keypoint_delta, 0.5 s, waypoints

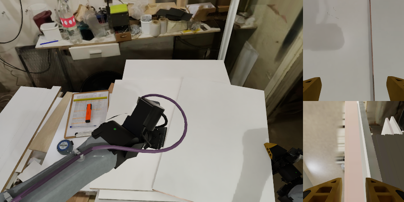R 440 682 348, -39 2 92, 1 100 -2, 22. L -15 533 335, 17 75 64, 96 1 -27, 71. Camera 712, 0 76 65, 100 1 0

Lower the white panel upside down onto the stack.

R499501500501522500501477501 L500499500495500501504501498
